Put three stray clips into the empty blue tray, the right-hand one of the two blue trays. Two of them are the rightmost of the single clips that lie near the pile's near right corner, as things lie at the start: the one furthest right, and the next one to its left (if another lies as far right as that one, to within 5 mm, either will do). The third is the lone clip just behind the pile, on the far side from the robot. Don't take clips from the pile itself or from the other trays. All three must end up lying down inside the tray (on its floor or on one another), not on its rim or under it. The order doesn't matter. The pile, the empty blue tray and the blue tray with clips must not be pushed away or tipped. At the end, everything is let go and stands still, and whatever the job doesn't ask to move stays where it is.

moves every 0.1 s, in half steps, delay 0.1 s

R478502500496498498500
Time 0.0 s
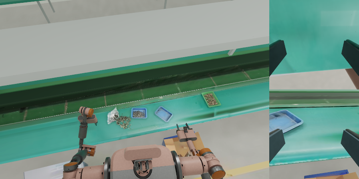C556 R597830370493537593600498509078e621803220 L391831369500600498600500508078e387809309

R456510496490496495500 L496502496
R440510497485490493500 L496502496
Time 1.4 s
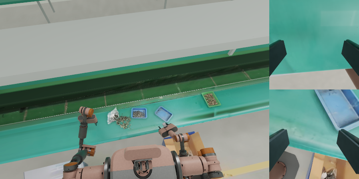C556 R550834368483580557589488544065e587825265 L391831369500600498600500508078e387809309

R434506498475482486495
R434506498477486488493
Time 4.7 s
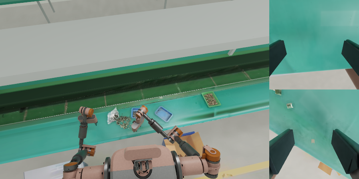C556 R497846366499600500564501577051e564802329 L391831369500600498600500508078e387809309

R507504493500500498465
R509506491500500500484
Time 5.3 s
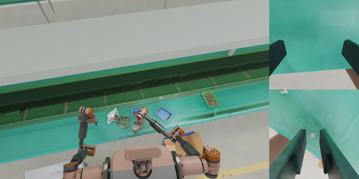C556 R500848364500600500564500577018e568803330 L391831369500600498600500508078e387809309

R505506494
R504508496e515498511
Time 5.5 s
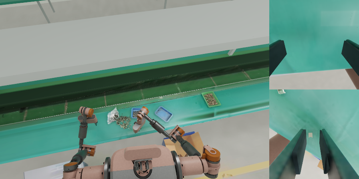C556 R501847364500600500564500577018e569803331 L391831369500600498600500508078e387809309

R504510496e519496516
R506508499
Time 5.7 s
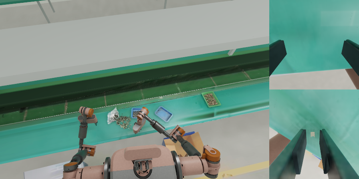C556 R501849362500600500564500577018e570804331 L391831369500600498600500508078e387809309

R502506500
R500506500
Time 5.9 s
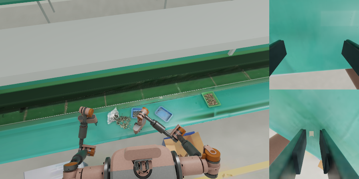C556 R501850363500600500564500577018e571803332 L391831369500600498600500508078e387809309

R500506500
R500506500e513492515
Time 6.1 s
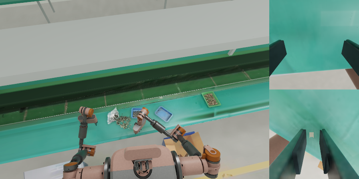C556 R501850363500600500564500577018e572803332 L391831369500600498600500508078e387809309

R500508500e515490517
R500500500
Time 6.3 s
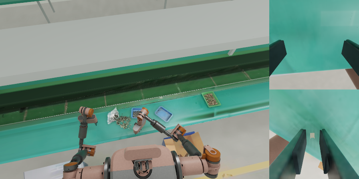C556 R501850363499600500564500577017e573803334 L391831369500600498600500508078e387809309

R500500500
hold
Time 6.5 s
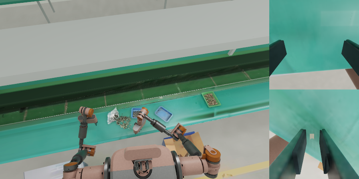C556 R501850363500600500564500577017e573802334 L391831369500600498600500508078e387809309

hold
R500500500500500500483
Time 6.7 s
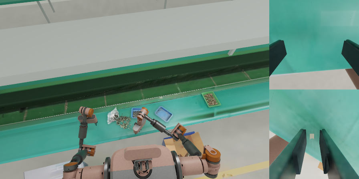C556 R501850363500600500564500577017e573802334 L391831369500600498600500508078e387809309

R500500500500500500483
hold
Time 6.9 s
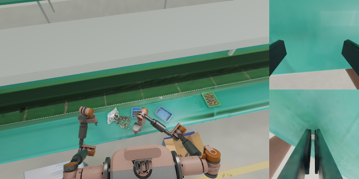C556 R501850363500600501564500577004e573802334 L391831369500600498600500508078e387809309

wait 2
R500490500
R500480500
R508464505
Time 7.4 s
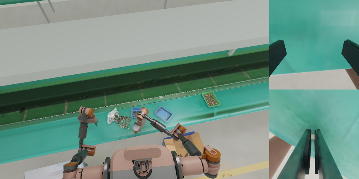C556 R501850363500600500564500577004e573802335 L391831369500600498600500508078e387809309

R517452512
R511466509
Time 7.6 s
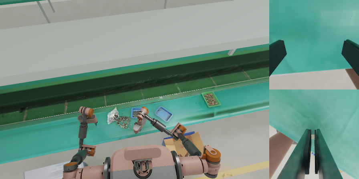C556 R502846363500600500564500577004e573801336 L391831369500600498600500508078e387809309

R504488504
hold
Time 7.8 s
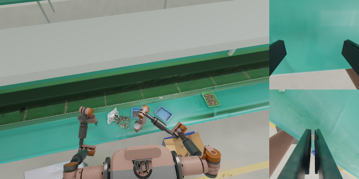C556 R503843364500600501564500577004e573800337 L391831369500600498600500508078e387809309

hold
hold
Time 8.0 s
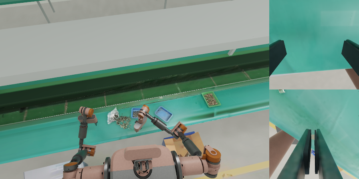C556 R503843365500600501564500577004e574800337 L391831369500600498600500508078e387809309

R519492512
R536486521
R552488531
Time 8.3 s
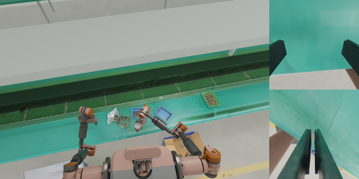C556 R505842365500600500564500577004e575800338 L391831369500600498600500508078e387809309

R559490535
R563492538
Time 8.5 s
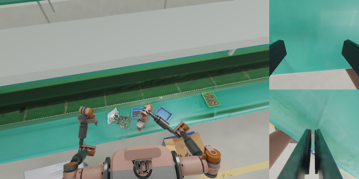C556 R511842368500600500564500577004e579800339 L391831369500600498600500508078e387809309

R563496536
R561498535
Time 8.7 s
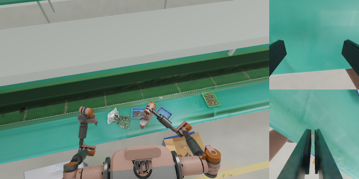C556 R518841373500600500564500577004e586800341 L391831369500600498600500508078e387809309

R563500536
R563500536
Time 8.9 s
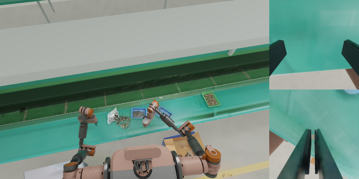C556 R523841375500600500564500577004e589800341 L391831369500600498600500508078e387809309

R563500538
R563500536
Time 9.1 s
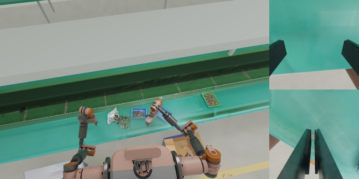C556 R529841379500600500564500577004e594799342 L391831369500600498600500508078e387809309

R563500536
R563500536e534502497
